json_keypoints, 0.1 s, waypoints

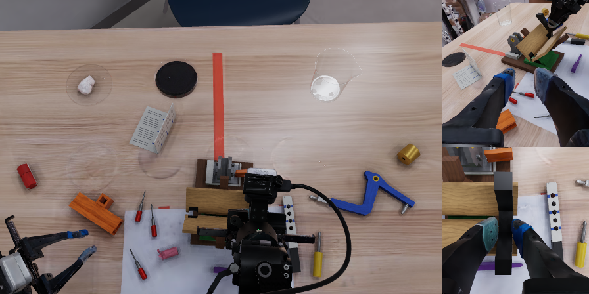R 263 -54 93, 50 -4 -87, -10 -99 -1, 13. L 221 191 151, 48 -87 -11, -88 -46 -14, 18. Camera 125 2 814, 33 -1 -94, -3 -100 0
{"right": {"points": [203.4, -49.0, 197.1, 264.6, -37.2, 93.3, 261.3, -70.2, 92.9]}, "left": {"points": [164.1, 295.8, 164.3, 204.6, 182.3, 148.7, 238.3, 200.0, 154.2]}}

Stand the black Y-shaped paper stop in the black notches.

{"right": {"points": [203.6, -48.6, 194.3, 264.8, -42.7, 90.8, 262.8, -62.6, 90.4]}, "left": {"points": [164.7, 296.0, 164.4, 204.2, 182.1, 148.4, 238.6, 199.9, 154.6]}}
